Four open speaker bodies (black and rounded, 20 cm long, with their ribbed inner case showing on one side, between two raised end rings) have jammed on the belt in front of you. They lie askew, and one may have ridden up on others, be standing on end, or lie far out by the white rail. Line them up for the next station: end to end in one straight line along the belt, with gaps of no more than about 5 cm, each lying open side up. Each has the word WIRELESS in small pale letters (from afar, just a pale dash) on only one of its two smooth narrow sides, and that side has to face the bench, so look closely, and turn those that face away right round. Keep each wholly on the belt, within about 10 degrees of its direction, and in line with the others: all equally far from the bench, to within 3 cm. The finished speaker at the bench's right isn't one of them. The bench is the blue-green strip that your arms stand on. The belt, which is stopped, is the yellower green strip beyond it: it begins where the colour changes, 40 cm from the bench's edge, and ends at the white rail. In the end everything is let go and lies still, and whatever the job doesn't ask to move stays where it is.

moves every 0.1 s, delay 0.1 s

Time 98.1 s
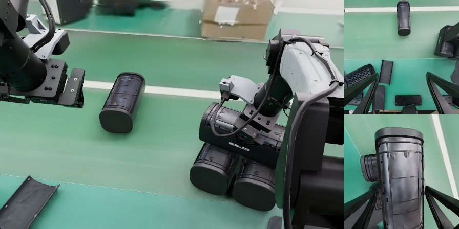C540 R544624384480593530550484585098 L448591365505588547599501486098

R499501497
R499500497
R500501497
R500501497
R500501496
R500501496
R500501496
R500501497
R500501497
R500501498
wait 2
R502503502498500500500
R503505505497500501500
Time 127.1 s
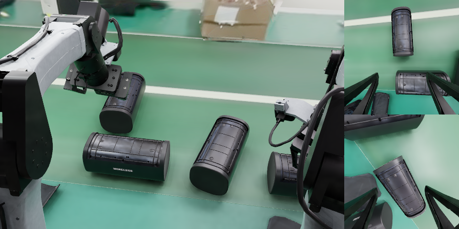C540 R575633374490598516560493580098 L460621410499588548598510484098

R482496508504518502500 L508508550508497503500
R485495508504515501500 L507506542507498502500
R486496508504516501500 L506509540506498502500
R485496507504517502500 L506508541506497503500
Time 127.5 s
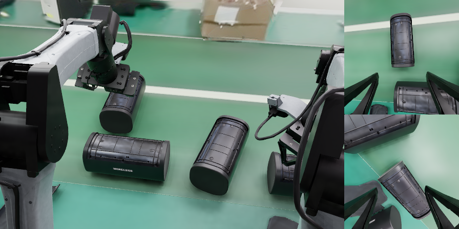C540 R570632375490598517572495570098 L462626423497587550598512485098

R483496507504519502500 L508509548507497503500
R486496507504515501500 L507509539506498503500
R486496508504516502500 L505514536504498503500
R486496508504517502500 L502517536504497503500
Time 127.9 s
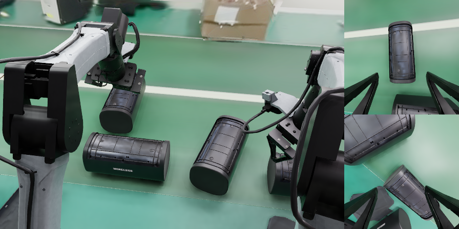C540 R566632376490598518579497561098 L465631432496586552598514485098

R484497508504519502500 L502520542504497503500
R486496507504515501500 L502519531502498502500
R483495508505519502500 L501512519502498502500
R481495510505523503500 L500503507501498502500
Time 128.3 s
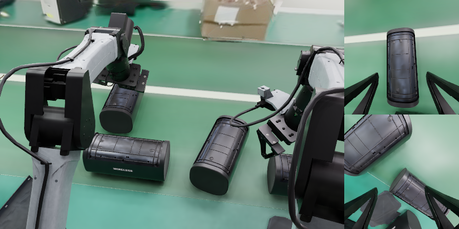C540 R561632377489597520589500547098 L465638441495585553598515486098

R477495510505527504500 L500496505502498502500
R475494512505529505500 L500496505502498502500
R476495512505530505500 L500497505502498501500
R478494513505531505500 L500498505
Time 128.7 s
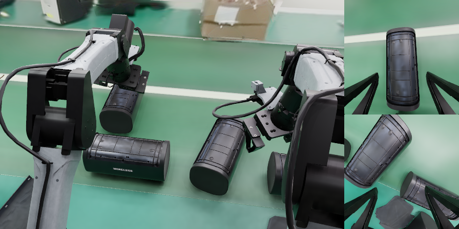C540 R553631379488597522596505528098 L465637442494584553598516486098

R478495512505532505500 L500500504
R479495512505532505500 L500502502
R479495512505532505500 L500504501
R480494513506532505500 L500504500
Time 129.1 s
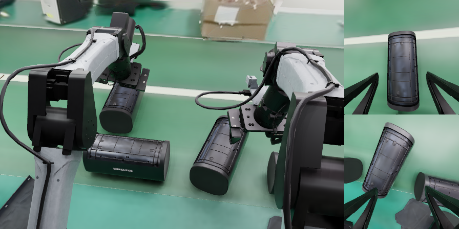C540 R545631381486596525599514502098 L465636443493584554598516488098

R481495514505532505500
R483496513505531504500
R489496512505525502500
R494500512505520500500
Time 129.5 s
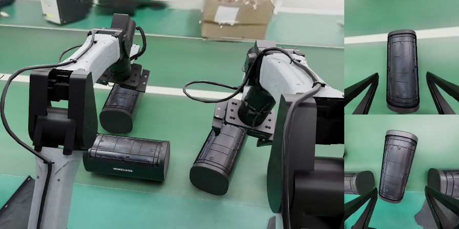C540 R537630383486595528595520478098 L465637443493584554598516488098

R498503512504516499500
R499505512504513498500
R498508512503511498500
R498510512502510497500
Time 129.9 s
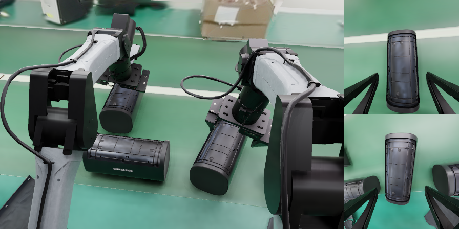C540 R536630384487595529592523467098 L465637443493584554598516488098

R498513512501509497500
R498515513501509497500
R500513513502508497500
R501509512503506496500
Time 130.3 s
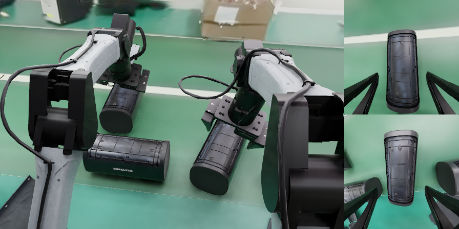C540 R534632385487595528589524462098 L465637443493584554598516488098

R503507512503505496500
R503507511503504495500
R503507511503503495500
R503507511503503495500
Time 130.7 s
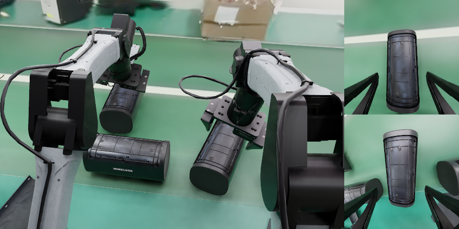C540 R534633386488595529589523460098 L465637443493584554598516488098

R502506509503503496500
R502504506502502497500 L500498501
R502503503 L500498501
R502504500 L500498501
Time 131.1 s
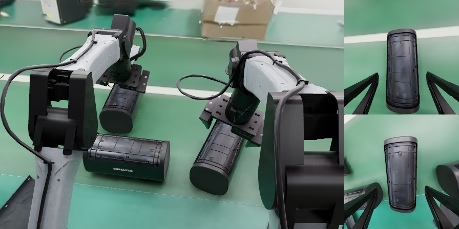C540 R535633388492594532589522459098 L465637443493584554598516488098

R501504498 L500498501
R500504497 L500498501
R500502497 L500498501
R500501498 L500498501
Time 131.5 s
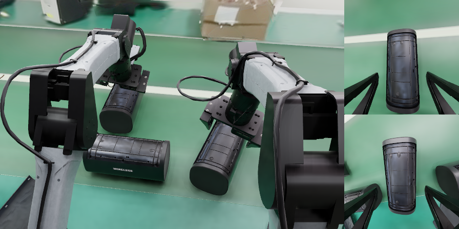C540 R535634388492595531589521459098 L465637443493584554598516488098

L500498501
L500498501
L500498501
L500498501
L501498500
L500498500
L501498500
L500498501
L500498500
hold
L500498500
hold
R499509502498499500500 L502506504500501500500
R499516504496498500500 L503513507499501501500
R499518504496498500500 L503515508
R498517505496498500500 L502522508
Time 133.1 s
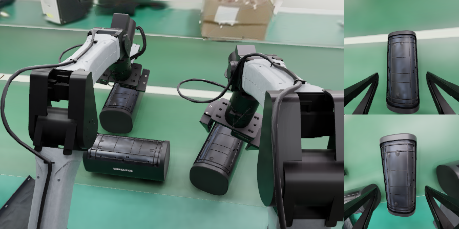C540 R535638388492596527589519458098 L466636444493583556598516488098

R498511506498498500500 L501530505495500501500
R497508506499497500500 L500530504495500501500
R497506507499497500500 L499528504495500501500
R497503507 L499524500496500501500
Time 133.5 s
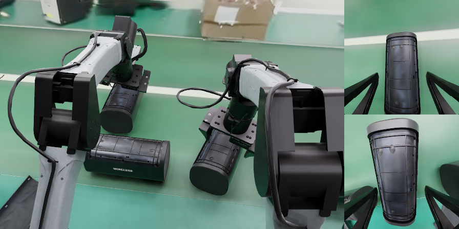C540 R535644387492597522589517457098 L466641446493584554598516488098

R497502508 L498522501496500501500
R496501509501498500500 L498522501496500501500
R496503509 L498525501495500501500
R496502510501498500500 L498524501496500501500
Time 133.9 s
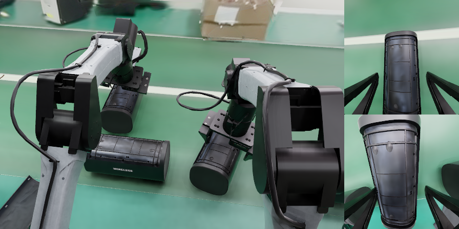C540 R535646387492598520589516457098 L466642447493584554598516488098

R496498509 L498522499496500501500
R497496509 L498519498496500501500
R497494509502498500500 L498519498496500501500
R497494509502498500500 L498519498496500501500
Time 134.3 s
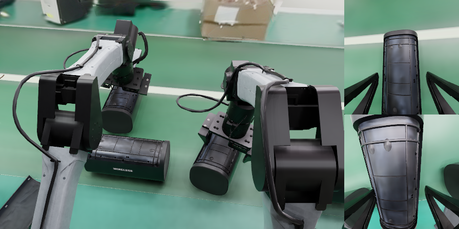C540 R535647387492598519589516457098 L466643447493584554598516488098

R497494509502498500500 L498519498496500501500
R497495505 L498517498496500501500
R498496502 L499514499497500501500
R498498500 L499507499
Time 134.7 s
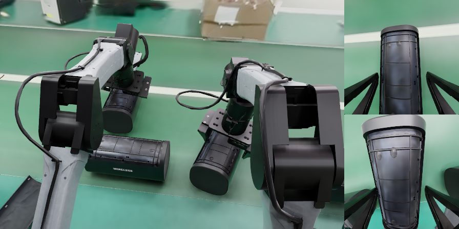C540 R534646390492597521589517458098 L466647447492585551598516487098

hold
L499497499
L500497499
L500497499
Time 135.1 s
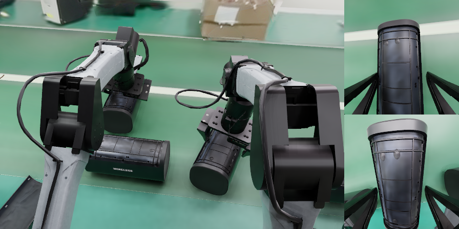C540 R534645390492597522590517459098 L466648447492586551598517487098

L499497499
L499497500
L499497499
L500497499
L499497499
L499497500
L499497500
L499497499
L500497500
L500497499
L500498499
L500498500
L500498500
R496502503 L493499501
R491504506499500498500 L487501503500500498500
R491506505498500495500 L489503503499501494500
R495508503496501491500 L490506503499500490500
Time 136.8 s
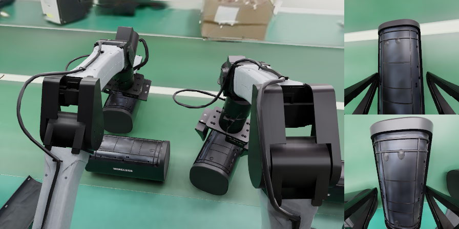C540 R533646391495598519591512460098 L464648447493586551598516487098

R498509501496502490500 L495508503499500487500
R499510501496502489500 L499511503499500486500
R500508501497502492500 L500511503499500488500
R501507500498503494500 L501511503499499489500
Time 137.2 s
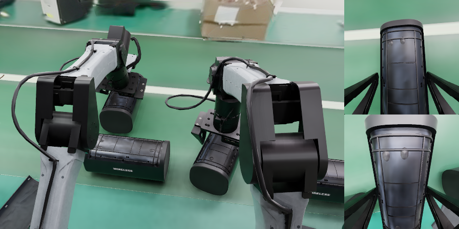C540 R533648391504599515592502461098 L464648447500587550599508485098

R501504500500503497461 L501511503499499492461
R500504500500503499461 L501511503499498493461
R499503501500502499464 L499511503499498495467
R499503501500502499464 L499511503499498495467
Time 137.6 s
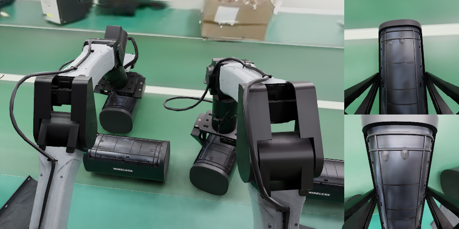C540 R533648391506599514592500461096 L464648447503587550599505485093

R499503501501502499464 L499511503499498495467
R499494501503502500490 L498502502500498495490
R499486500505502500490 L497493501502498495490
R497471493508502500490 L489478491503498497490
R496456487511501501490 L479463481503497498490
R496456488511501501490 L480464481503497499490
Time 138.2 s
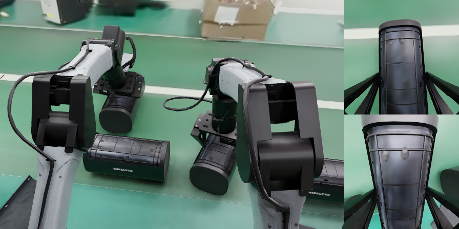C540 R532648389506599514592500460096 L463648446506587550599502485093

R499457494511501501490 L484465486503497500490
R503463502511502501490 L491465496506498500490
R505471502509502500490 L496465499507499501490
R505473502508502500490 L496465499507499501490
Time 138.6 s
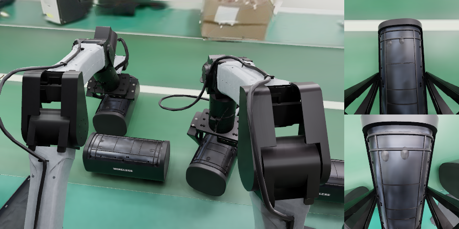C540 R530644387505599516592501461096 L460648442506588547599501486093

R505473502508502500490 L496465499507499501490
R505474501508502500490 L496465501507499501490
R505477501507501500490 L497466504508499500490
R505484502505501500490 L498468507509499500490
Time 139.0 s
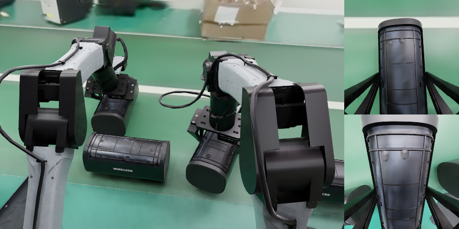C540 R530639387505598521592504461096 L459646440505589546599501487093

R504493502503501500490 L500474508508500500490
R502501502 L501485508506500500490
R502503502 L502497508504500500490
R502502503 L502502508
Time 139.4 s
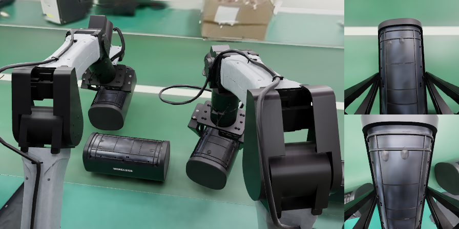C540 R530637387505597522592505461096 L458638440505586550599502488093

R502501503 L502503508
R502501503 L502503506
R502501503 L502504505
R501501503 L502505503
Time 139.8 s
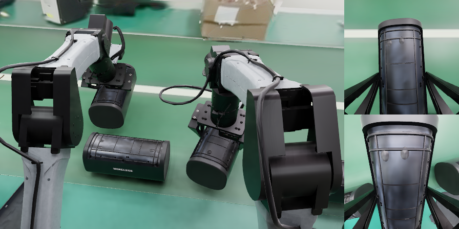C540 R531637387505597523592505461096 L458637442504585553599502488093

R501501502 L502506501
L502507501
L501507500
L501507500
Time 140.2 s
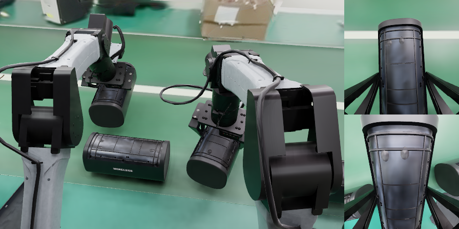C540 R531637388505597524592505460096 L458637442504585553599502488093

L500507500
R499501498499495499490 L498492497499498499490
R499500496498490498490 L495477495501496499490
R499500496498490498490 L496478495501497499490
R498498495498487498490 L495463492502495499490
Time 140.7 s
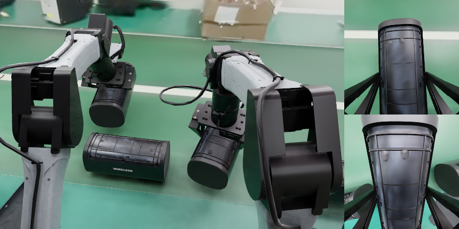C540 R531637387505597523593504464096 L458637442504585553599502490093

R498498493498485498490 L493449490503494498490
R498497492497483498490 L491436488504492498490
R498496492498485499490 L491442489505493498490
R497493492498483499490 L485444481503489497490
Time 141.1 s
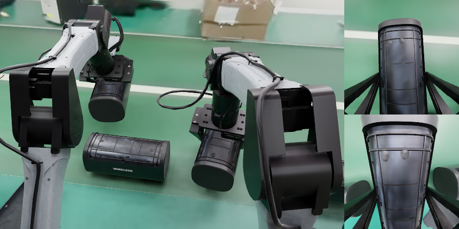C540 R531638387505597522597501474096 L457628443503583556600500495093

R495492489497480499490 L479448471499484496490
R494491489498481500490 L478448470499484496490
R493491487497478500490 L473446468499480496490
R493491485496475501490 L471449464499477496490
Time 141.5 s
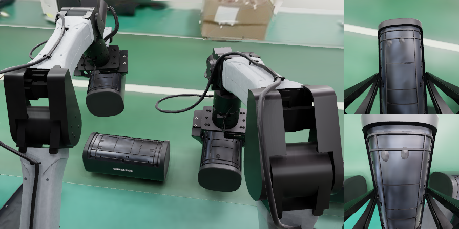C540 R531638386505597522599497489096 L453623439498585553600496509093

R492491485496472501490 L469456459497475496490
R492492484496470501490 L468463455496473496490
R492493484495469500490 L467467454495472496490
R491493484495469501490 L467471454495471497490
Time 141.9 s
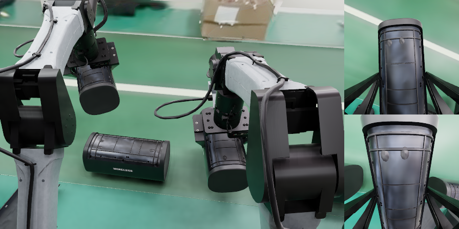C540 R531637385503598521599494512096 L446617432490587548594493532093

R491494485496469501490 L467476453495471498490
R491494486496469502490 L467478452495471499490
R491494486496468502490 L468480451495470500490
R491494486496468502490 L467483449494470500490
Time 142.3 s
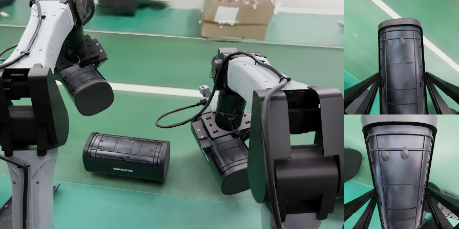C540 R532637384501598519592492537096 L438614425481588543582491556093

R490494486496468502490 L467486448494470501490
R490495487497468503490 L466489447493470501490
R489495487497468503490 L466491446493469503490
R489495488497468503490 L466491446494469504490
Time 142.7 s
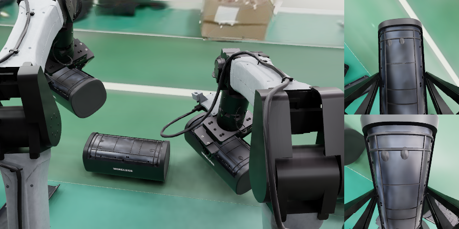C540 R532638383498598517579491561096 L430614418472590535564490577093

R489496487497468503490 L467496445495469505490
R489497487497468504490 L467499444495469505490
R489498487496469504490 L468509448496472506490
R489498487496470505490 L470516456498475507490
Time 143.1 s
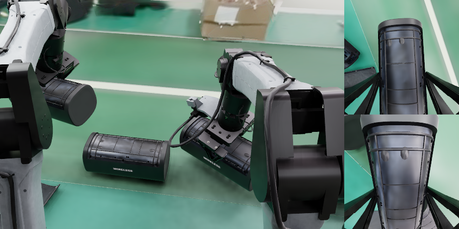C540 R532638382496599516560489579096 L422618407464590523540493591093

R488498487496476505490 L476513465499481507490
R488500488496476506490 L481516475499486507490
R487501489496476506490 L484518482501490507490
R488501489495478506490 L487514483500493507490
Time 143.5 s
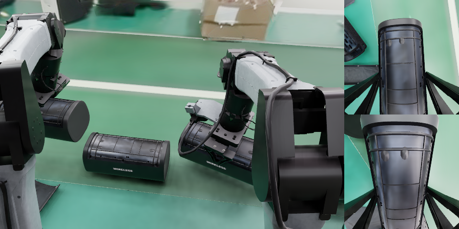C540 R532638382494599516543488590096 L418629402460590517527494596093

R488503489495479506490 L487515482499494507490
R487504489494481506490 L487511483498495507490
R487505490494482506490 L487510483498495507490
R487506490494484506490 L487506482497496506490
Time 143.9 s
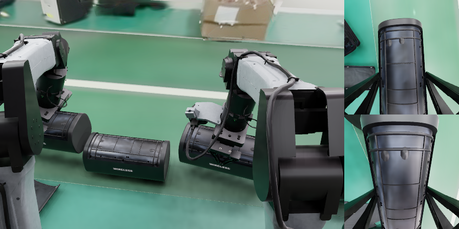C540 R532638381493599515529487595096 L418638401459590517525493597093

R487506490494487507490 L487501482497496506490
R488510490492489507490 L487499482495496506490
R488513490491491507490 L488499481494496506490
R488515490491492507490 L489501480493496506490
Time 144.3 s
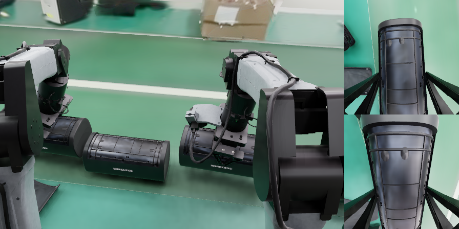C540 R532638381492599515521487597096 L418641402459589518523491597093

R488516490490493507490 L489504478491496505490
R487515490490493507490 L489507477490496505490
R487515490490493507490 L490509477489496505490
R487514490491493507490 L490511477489496505490
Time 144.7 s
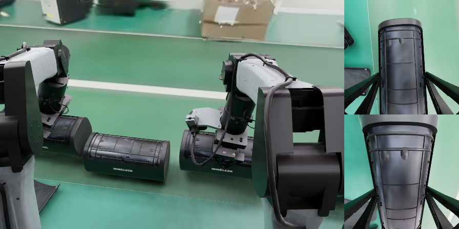C540 R532641381492599511517490598096 L417641402459589519522490597093

R488510491492494508490 L490511477489496505490
R487507491492495508490 L490511477488497505490
R487507491492496508490 L490510477488497505490
R487507491492496507490 L490510477488498505490
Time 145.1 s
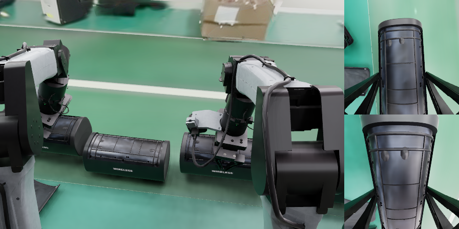C540 R532642381492599511516491598096 L417641402458589519521489597093

R487506491492496507490 L490510477488498505490
R489504492493497507490 L490510477488498505490
R491500493496498506490 L491510478488498504490
R493497495498499504490 L493509480489498503490
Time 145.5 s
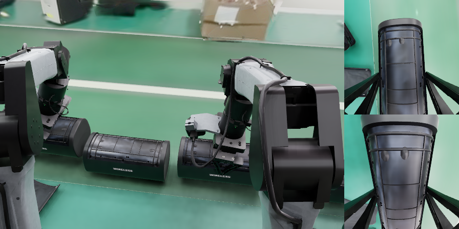C540 R530644380487599505514497599096 L416642401456588516520492598093

R496497497 L496506482491499502490
R498497498 L499503486493500501490
R499498500 L501501490496500500490
L501499495
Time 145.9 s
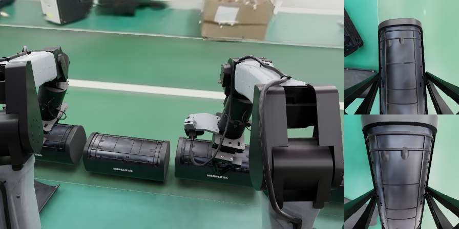C540 R529644379485599504513498599096 L414644397454588510519499598093

L501498498
L501498500
L501498500
L501497501
L501497501
R501504500499500500490 L501502500500500499490
R501509500498500500490 L501507501499499499490
R501512500497499499490 L502510501498499499490
R501516500496499499490 L502513501497499499490
R501516500496499500490 L502514501497499499490
R501513500497499500490 L502512501
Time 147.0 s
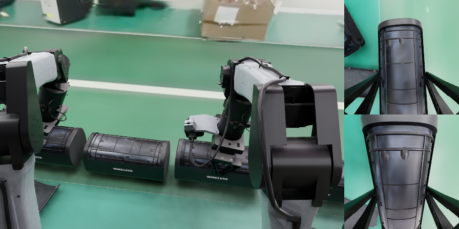C540 R529646379485599501513501599096 L414646397454588508519501598093

R501508501498499500514 L502508501499499499514
R501506501 L502506502499499499506
R501506501 L502506501499499499506
R501509500 L504507502
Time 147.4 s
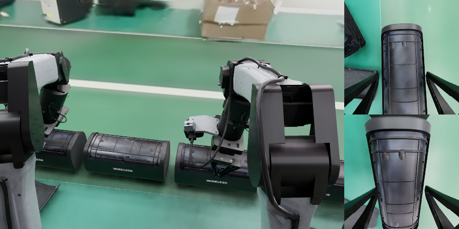C540 R528646379484599501513501599098 L413646396452587507518503598097

R501510499 L506508503500500496500
R502510499 L506508502500500496500
R503495500503501499500 L509493502503502497500
R504479500507502499500 L513479502506504498500
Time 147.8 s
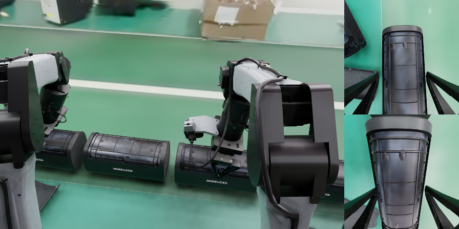C540 R528647379484599500512502599098 L413646396452587507518502598097

R509458496513505499500 L518460496509509497500
R513439491518509499500 L522441489512513496500
R518438480517514498500 L524444478510518494500
R520451471513517498500 L523460469504521492500
